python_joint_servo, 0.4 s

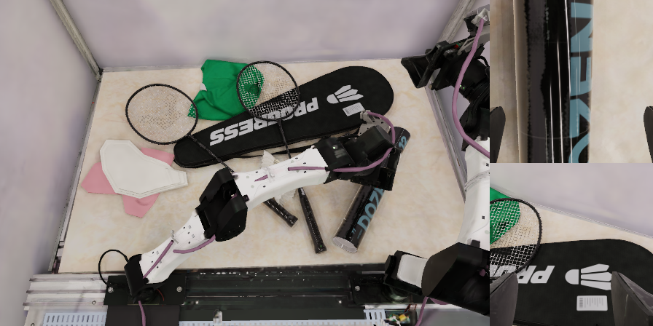R joints -20 70 76 -10 -43 -1, 390 -318 400, 91 40 -8, 40 -92 -5, 54. L joints -66 144 139 -41 -7 -41, 255 -275 116, 37 -58 -73, -46 -79 40, 86. Camera -158 20 953, 48 3 -88, 0 -100 -4
right.servo_j([-0.348, 1.225, 1.326, -0.180, -0.754, -0.012])
right.gripper.move(0.054)
left.servo_j([-1.160, 2.518, 2.428, -0.719, -0.117, -0.714])
left.gripper.move(0.086)

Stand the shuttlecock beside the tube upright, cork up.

right.servo_j([-0.253, 1.177, 1.317, -0.471, -0.563, -0.039])
right.gripper.move(0.053)
left.servo_j([-1.142, 2.238, 2.188, -0.672, -0.199, -0.653])
left.gripper.move(0.087)
